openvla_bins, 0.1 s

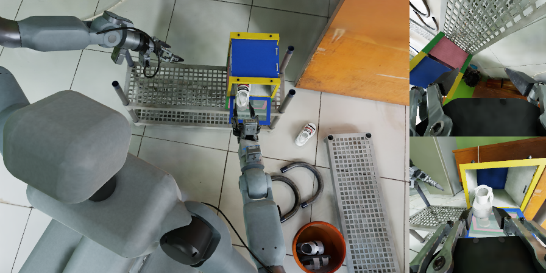R 132 -110 1194, -7 -87 49, 100 -8 1, 47. L -104 -310 1277, 69 6 72, -54 -63 56, 99. Camera 1521, 0 -29 -96

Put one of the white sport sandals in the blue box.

129 119 131 123 128 128 3 128 128 128 128 128 128 250
